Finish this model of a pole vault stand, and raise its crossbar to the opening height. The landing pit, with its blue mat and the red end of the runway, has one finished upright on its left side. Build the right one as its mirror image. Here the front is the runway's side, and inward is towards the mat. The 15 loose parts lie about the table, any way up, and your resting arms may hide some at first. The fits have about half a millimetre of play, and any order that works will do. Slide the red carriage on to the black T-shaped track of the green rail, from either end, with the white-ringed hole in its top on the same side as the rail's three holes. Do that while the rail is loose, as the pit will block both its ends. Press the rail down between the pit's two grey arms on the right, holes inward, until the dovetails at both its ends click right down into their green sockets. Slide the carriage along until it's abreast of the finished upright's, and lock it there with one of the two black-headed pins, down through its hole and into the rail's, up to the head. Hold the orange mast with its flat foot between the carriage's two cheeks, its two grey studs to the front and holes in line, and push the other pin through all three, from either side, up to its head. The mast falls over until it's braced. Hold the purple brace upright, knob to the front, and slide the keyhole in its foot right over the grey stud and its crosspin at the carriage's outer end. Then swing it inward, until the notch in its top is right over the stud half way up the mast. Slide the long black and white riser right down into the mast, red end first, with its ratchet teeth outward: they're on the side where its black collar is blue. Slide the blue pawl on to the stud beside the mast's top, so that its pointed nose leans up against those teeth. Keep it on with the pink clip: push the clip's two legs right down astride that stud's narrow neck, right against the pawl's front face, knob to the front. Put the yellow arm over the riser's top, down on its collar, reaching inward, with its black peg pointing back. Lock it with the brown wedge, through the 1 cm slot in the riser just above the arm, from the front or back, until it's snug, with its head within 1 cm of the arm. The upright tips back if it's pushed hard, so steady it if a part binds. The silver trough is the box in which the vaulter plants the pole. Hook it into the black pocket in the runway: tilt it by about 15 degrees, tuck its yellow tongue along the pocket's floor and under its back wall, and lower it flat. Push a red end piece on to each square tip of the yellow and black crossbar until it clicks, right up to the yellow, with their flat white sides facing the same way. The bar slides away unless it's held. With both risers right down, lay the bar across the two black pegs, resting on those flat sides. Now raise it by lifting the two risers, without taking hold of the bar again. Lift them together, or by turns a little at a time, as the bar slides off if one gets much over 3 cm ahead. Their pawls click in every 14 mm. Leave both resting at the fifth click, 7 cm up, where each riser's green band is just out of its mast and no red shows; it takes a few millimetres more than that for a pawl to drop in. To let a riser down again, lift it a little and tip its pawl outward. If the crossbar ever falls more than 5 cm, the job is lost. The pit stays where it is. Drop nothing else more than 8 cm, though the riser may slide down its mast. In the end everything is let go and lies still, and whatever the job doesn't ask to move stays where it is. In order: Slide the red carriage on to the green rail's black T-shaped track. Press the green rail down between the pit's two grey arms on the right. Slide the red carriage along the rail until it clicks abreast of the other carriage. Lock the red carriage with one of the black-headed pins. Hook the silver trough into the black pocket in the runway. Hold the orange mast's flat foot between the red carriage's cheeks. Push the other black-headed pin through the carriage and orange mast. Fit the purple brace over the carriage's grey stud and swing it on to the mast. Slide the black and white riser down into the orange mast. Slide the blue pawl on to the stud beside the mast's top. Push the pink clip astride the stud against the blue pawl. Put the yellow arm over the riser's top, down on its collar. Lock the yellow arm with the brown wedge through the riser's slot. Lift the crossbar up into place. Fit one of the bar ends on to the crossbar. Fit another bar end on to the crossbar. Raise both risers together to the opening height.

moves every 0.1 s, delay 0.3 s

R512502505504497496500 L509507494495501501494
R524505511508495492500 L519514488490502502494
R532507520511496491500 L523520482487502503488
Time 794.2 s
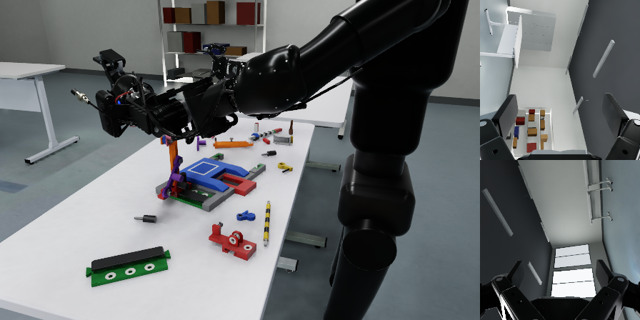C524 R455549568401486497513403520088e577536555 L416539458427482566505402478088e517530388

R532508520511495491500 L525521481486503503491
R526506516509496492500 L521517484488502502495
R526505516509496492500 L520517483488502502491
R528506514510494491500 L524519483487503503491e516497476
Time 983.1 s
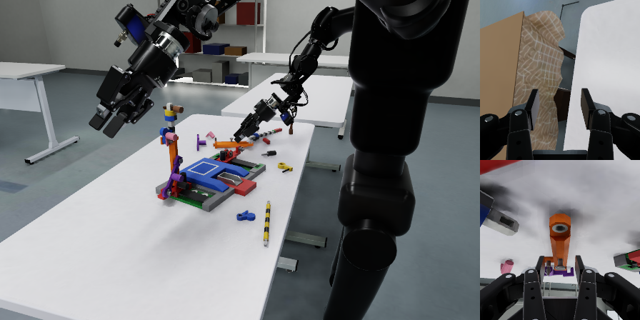C524 R494614549430571495492499600041e573516562 L440553391442570457510558581047e521463419

R495504499
R495505499
R496506499
R496506499
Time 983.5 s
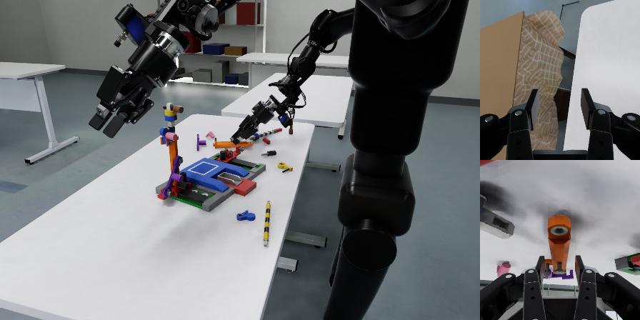C524 R492616549430571495491499600041e572518561 L440553391442570457510558581047e521463419

R495506499
R495506498
R497503499
hold
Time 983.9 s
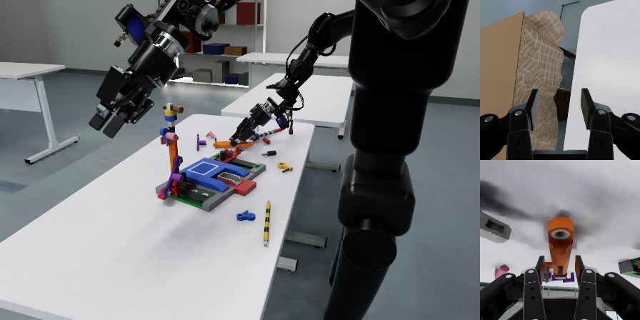C524 R490618548430571495491499600041e571520559 L440553391442570457510558581047e521463419

hold
hold
R500500500500500500460
R500500500500500500460
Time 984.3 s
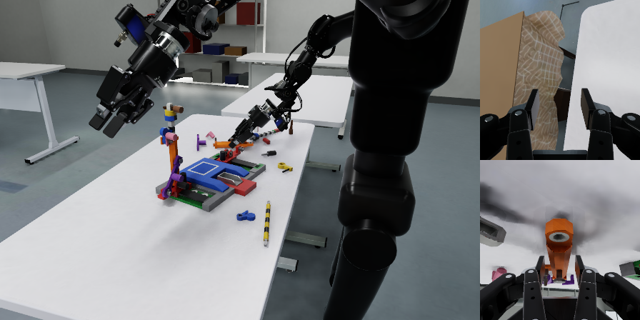C524 R489619548430571494491499600041e570521558 L440553391442570457510558581047e521463419

R500500500500500500474
R500500500500500500478
R500500500500500500478
R500500500500500500478
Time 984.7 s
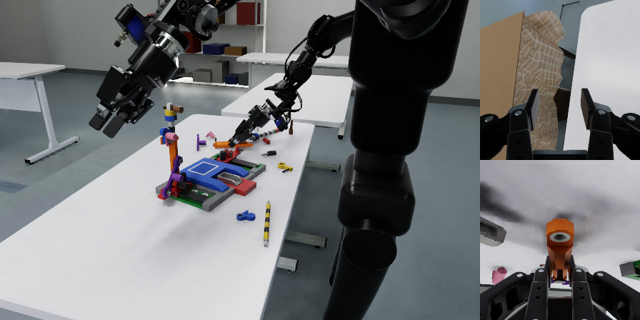C524 R489619548430571495491499600022e570520558 L440553391442570457510558581047e521463419

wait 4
R500487500 L506499511506500498500
R500474500 L512499522511499496500
R496467493500497504490 L513497527513499496500
R495468484500495507490 L513498527513499497500
R497475481499494506490 L512498523512499497500
R497477479499494507490 L511498522511499497494
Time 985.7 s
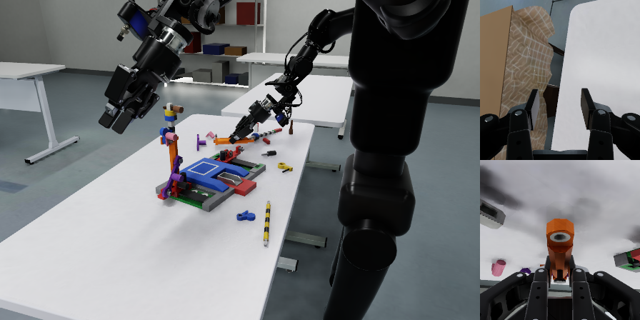C524 R489611546429570493489500599022e571516560 L444553398446577465511547587047e523460417

R496477475499493509490 L511498523511499497494
R497478472499492508490 L512498524511499496500
R498486484500495505490 L508498515508499498500
R497485483499495506490e504501503 L507498515508500498500
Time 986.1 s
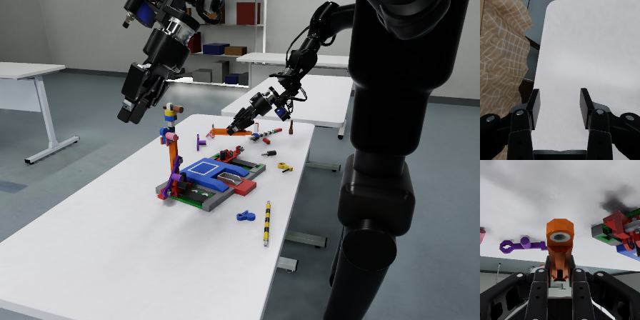C524 R488601535423562484480500598022e572512562 L449552407450584477511532594042e526456414

R497481476499493508490e504501503 L510499520510500497500
R498480472498493508490 L511498524511499497500
R499488483499496505490 L508499516507499498500
R497485481499495505490 L508498516508500498500
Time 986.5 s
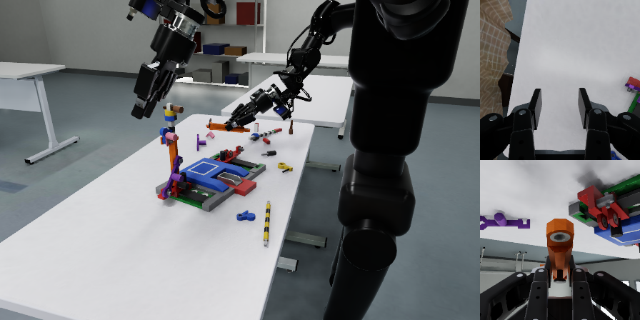C524 R487594526419554476470498595022e572511562 L453552414454588487511520597042e528454412

R496480474499493508490 L511498520510499497500e503497487
R495477469498492509490 L512498523511499496500
R497486479499495505490 L508498515507500498500
R497485479499494506490 L508498515508500498500
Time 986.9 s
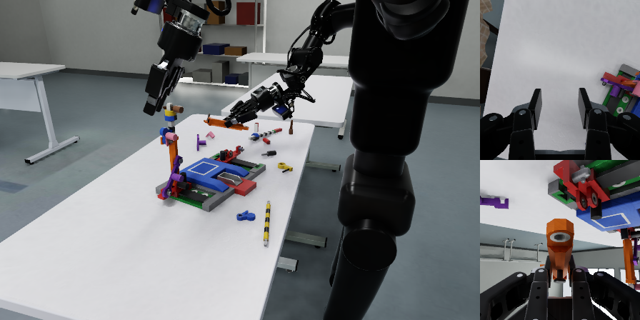C524 R486587517417546468463497593022e572511562 L457551422457590498510507599042e529453409

R497480473499492508490 L510498521511499497500
R497478469498492508490 L512498524511499497500
R497484479499495506490 L508498516507500498500
R497485479499495506490 L507497515508500498500
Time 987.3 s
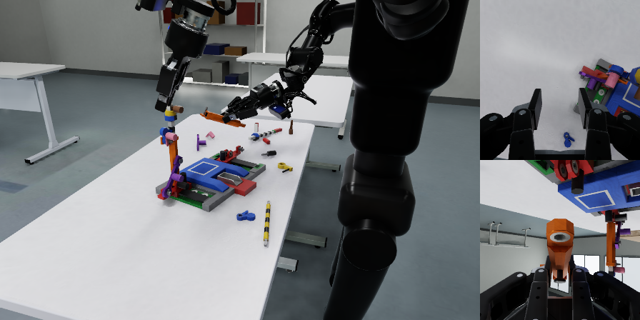C524 R485581507417538460454494589022e570511561 L461551429461592509508494599042e530452406

R497481473498493508490e497505497 L510497520510499497500
R496477469498491509490e496505496 L512498524511499496500
R498488482499495505490 L507498516508500498500
R498487481499495505490 L508498516508500498500
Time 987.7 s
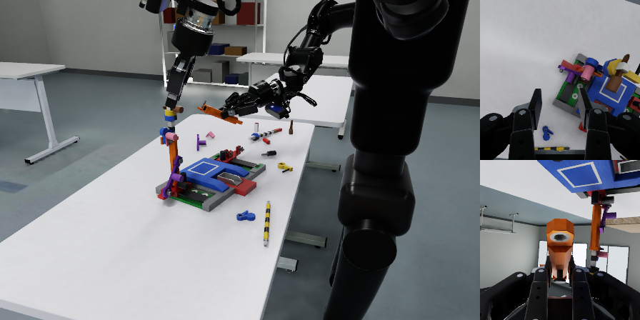C524 R484573497417528451447491584022e568511559 L465551436464591519506482598042e531452403

R497481474499493508490 L511498521510499497500
R496477470498492509490 L513497524512499497500
R496479472498493508490 L515497527514499496500
R497481473499493507490 L517496532515498495500
